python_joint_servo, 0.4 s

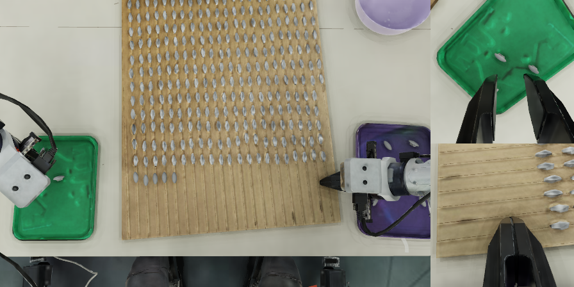R joints -27 -61 27 20 22 -15 74, 244 -180 17, 3 72 -69, 100 -1 3, 0. L joints -56 77 -49 30 -9 -48 -92, 243 276 73, -17 -20 -97, -76 66 -1, 23. Camera 146 12 721, 22 -1 -98, 2 -100 1
right.servo_j([-0.463, -1.065, 0.478, 0.357, 0.376, -0.257, 1.294])
right.gripper.move(0.000)
left.servo_j([-0.971, 1.350, -0.857, 0.530, -0.152, -0.844, -1.600])
left.gripper.move(0.023)

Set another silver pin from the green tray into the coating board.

right.servo_j([-0.452, -1.061, 0.494, 0.359, 0.363, -0.241, 1.287])
left.servo_j([-1.119, 1.130, -1.015, 0.851, -0.053, -1.302, -1.604])
left.gripper.move(0.024)
